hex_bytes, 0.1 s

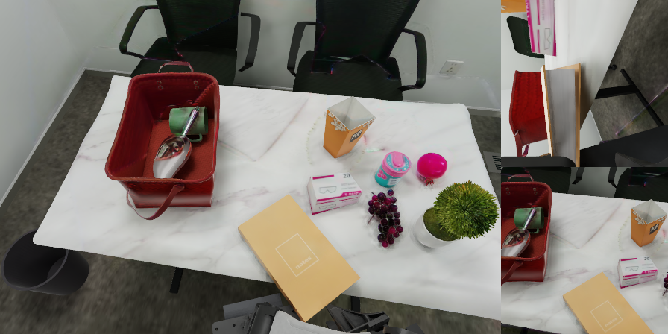R 185 808 100, -34 34 88, 15 94 -31, 74. Camera 821, 0 84 54, 100 0 0

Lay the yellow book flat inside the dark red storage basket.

7E47EB8688327BC7EE016
